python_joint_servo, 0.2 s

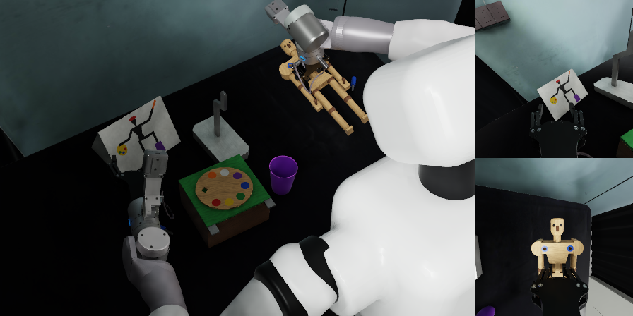R joints 77 25 -83 -64 130 51 -78, 584 -210 138, 32 -36 -88, 6 -92 39, 23. L joints -11 35 26 -82 -17 -6 3, 563 265 94, 96 -21 -16, -25 -92 -30, 72. Camera -246 435 1118, 55 -29 -79, -46 -89 1
right.servo_j([1.339, 0.433, -1.440, -1.110, 2.261, 0.896, -1.360])
right.gripper.move(0.023)
left.servo_j([-0.192, 0.605, 0.459, -1.431, -0.291, -0.112, 0.045])
left.gripper.move(0.072)

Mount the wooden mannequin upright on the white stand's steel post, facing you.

right.servo_j([1.349, 0.536, -1.439, -1.392, 2.096, 0.754, -1.331])
right.gripper.move(0.012)
